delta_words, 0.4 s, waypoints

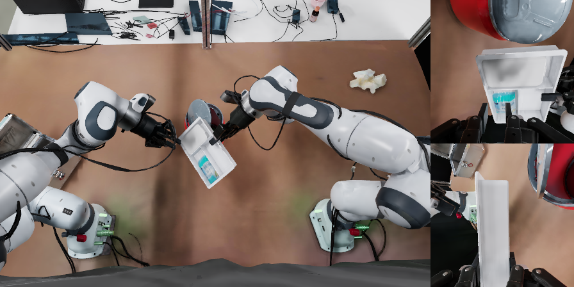R 13 927 410, -64 67 -38, 54 74 39, 36. L -136 914 396, 68 71 -16, 72 -61 33, 26. Camera 1245, 1 92 40, 100 -1 0

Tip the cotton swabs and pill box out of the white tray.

R right 123 down 1 near 19 tipaway 6 ccw 13 tipright 3 close 36 L down 1 tipaway 0 close 1
